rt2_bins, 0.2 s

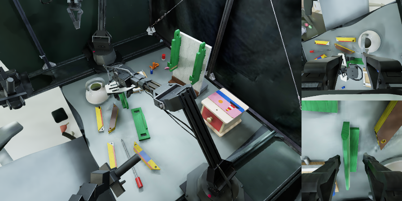R -65 110 40, 5 25 -97, -97 24 1, 36. L -143 295 367, -33 -36 -87, 28 84 -45, 34. Camera -311 -529 794, 35 55 -76, 84 -55 -1

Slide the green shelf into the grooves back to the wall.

0 129 128 127 128 128 128 108 128 128 128 128 128 128 115
